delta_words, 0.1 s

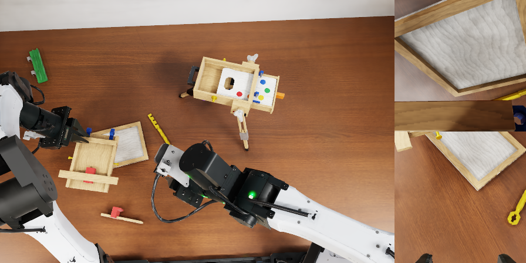R -50 707 182, -60 72 35, 44 -6 90, 35. L -292 797 295, 55 84 -4, 13 -4 99, 12. Camera 896, 0 93 37, 100 0 0

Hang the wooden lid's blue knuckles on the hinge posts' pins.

R left 3 down 5 near 21 tipaway 2 ccw 7 tipleft 1 open 1 L right 45 up 11 away 8 cw 2 tipright 2 close 12
